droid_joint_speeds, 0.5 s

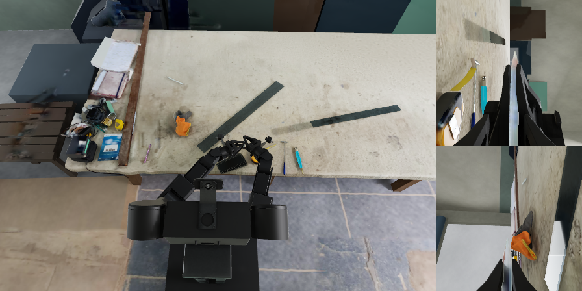R joints -14 0 -14 -86 -82 -8 52, 524 -170 122, 79 61 -5, 0 -8 -100, 6. L joints 26 1 -40 72 101 5 -24, 486 -154 117, 47 -88 -7, -2 -9 100, 28. Camera -190 -35 1278, 50 1 -87, 2 -100 0

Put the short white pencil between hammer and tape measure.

[-0.01, 0.03, -0.03, 0.01, -0.02, -0.01, 0.03, 0.99, 0.00, -0.11, 0.05, 0.05, 0.06, 0.00, -0.08, 0.70]
